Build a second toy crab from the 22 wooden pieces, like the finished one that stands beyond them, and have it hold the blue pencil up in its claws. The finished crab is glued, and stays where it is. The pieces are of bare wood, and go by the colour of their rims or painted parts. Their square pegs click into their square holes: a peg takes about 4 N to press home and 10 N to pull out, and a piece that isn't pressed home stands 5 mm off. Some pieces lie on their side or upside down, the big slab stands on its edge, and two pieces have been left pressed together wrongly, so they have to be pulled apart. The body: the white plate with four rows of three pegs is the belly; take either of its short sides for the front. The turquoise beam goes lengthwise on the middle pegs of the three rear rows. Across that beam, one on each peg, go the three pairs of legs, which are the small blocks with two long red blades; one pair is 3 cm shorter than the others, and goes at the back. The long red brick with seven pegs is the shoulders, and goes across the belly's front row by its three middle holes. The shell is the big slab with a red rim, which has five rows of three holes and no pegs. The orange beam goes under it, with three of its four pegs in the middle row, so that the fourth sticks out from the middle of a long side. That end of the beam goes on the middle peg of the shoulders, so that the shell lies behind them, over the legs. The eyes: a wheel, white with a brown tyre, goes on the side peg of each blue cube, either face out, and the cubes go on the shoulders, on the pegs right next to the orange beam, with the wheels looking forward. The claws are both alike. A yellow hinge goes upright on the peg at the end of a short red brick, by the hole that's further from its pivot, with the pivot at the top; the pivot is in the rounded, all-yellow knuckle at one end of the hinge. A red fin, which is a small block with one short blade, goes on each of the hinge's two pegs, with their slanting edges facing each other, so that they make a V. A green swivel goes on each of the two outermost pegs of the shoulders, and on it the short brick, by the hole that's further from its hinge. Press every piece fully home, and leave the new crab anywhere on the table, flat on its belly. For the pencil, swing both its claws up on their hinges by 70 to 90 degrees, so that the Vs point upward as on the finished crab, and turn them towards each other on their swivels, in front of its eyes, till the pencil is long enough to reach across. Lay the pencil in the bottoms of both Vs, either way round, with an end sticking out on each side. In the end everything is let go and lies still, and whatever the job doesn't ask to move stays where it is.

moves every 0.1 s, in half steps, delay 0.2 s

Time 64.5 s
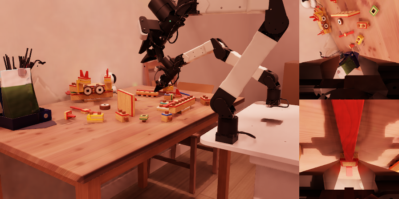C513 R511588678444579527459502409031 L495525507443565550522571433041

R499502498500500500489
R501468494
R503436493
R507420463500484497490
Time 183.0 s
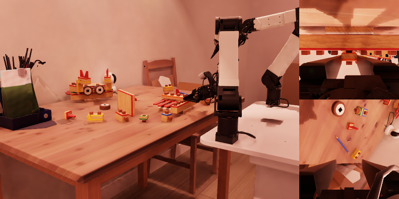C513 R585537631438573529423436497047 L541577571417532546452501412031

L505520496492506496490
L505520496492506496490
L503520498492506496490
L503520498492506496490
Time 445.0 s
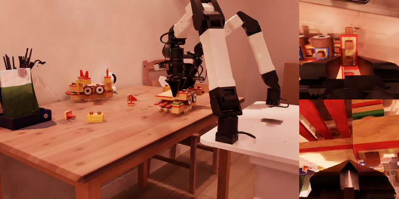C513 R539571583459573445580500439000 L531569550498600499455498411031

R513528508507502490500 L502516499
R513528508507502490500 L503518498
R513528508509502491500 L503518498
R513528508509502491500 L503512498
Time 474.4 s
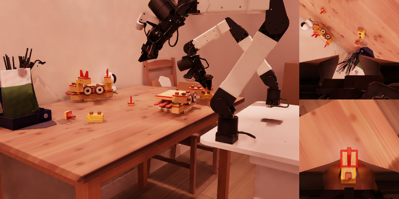C513 R583573637548584524543501410031 L495525505443564551483552416045

R497510500
R497510500
R497512500
R496512501
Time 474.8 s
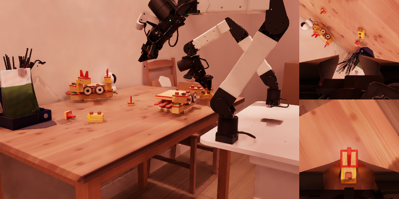C513 R583574637548584524543501410031 L495525505443564551483552416045

R496514501
R497516500
R494520499
R492524496496500505490
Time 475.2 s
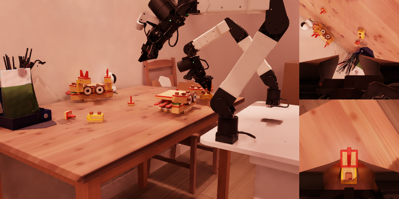C513 R583574637548584524543501410031 L495525505443564551483552416045

R491524494496502505490
R491522494495502504490
R491522494495502504490
R491522494495502504490
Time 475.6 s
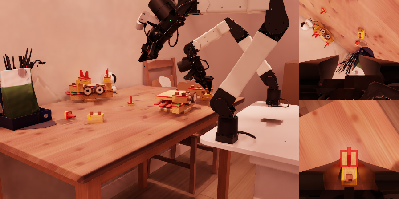C513 R583574638548584526544502410031 L495525505443564551483552416045

R491522494495502504490
R491522494495504504490
R491522494495504504490
R491522494496502505490
R491522494496502505490
R491522494496502505490
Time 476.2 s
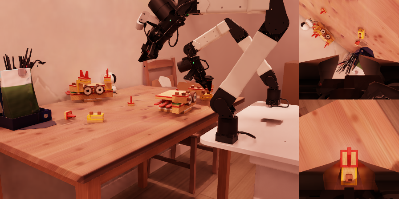C513 R583574638549584525545501410031 L495525505443564551483552416045

R491522494495504504490
R491522494495504504490
R491522494495502504490
R491522494496502505490
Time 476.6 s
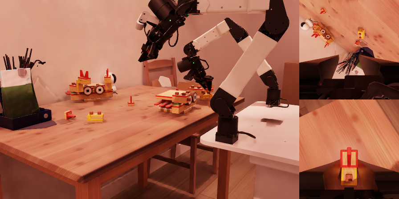C513 R583574638549583526545501411031 L495525505443564551483552416045

R491522494496504505490
R494506495
R495488496497502502490
R494488495
R495488494
R496496495
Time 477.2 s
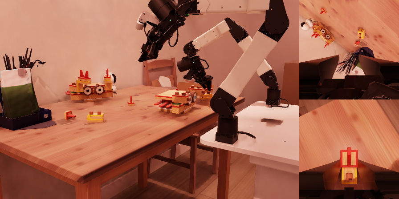C513 R582573638548584524544501410031 L495525505443564551483552416045

R496500495
R496504495
R495506496
R495508496
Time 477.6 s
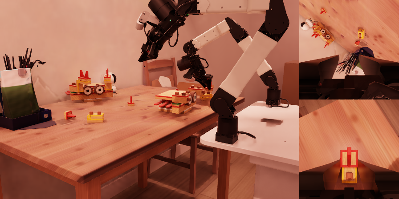C513 R582573638548584524544501410031 L495525505443564551483552416045

R495508496
R495510496
R495510496
R495510496
R495510496
R495512496
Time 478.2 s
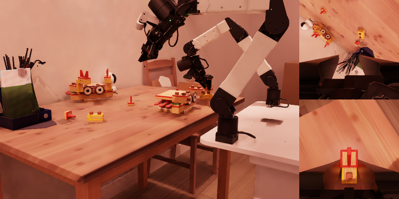C513 R582573638548584524544501410031 L495525505443564551483552416045

R496514495
R496516495
R495516496
R492520496
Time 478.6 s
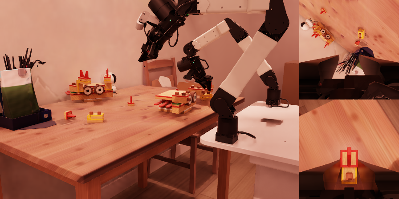C513 R582574638548584525544501410031 L495525505443564551483552416045

R491524494498502504490
R491524494496502505490
R493522493495504504490
R493522493495504504490
